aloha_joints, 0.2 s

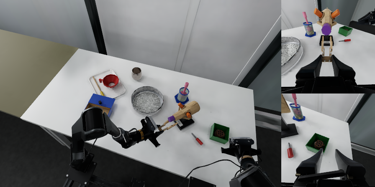R joints -43 92 -25 -74 -44 22, 314 -404 105, 83 8 -55, 22 -96 19, 35. L joints -55 109 -32 -15 -49 5, 268 -25 71, 66 -61 -45, -68 -73 0, 29. Camera -109 -50 928, 55 19 -82, 33 -95 -1
[-0.966, 1.898, -0.552, -0.266, -0.850, 0.080, 0.29, -0.755, 1.598, -0.440, -1.291, -0.760, 0.384, 0.35]

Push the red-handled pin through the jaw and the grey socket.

[-0.966, 1.898, -0.552, -0.266, -0.850, 0.080, 0.18, -0.783, 1.644, -0.390, -1.406, -0.874, 0.357, 0.34]
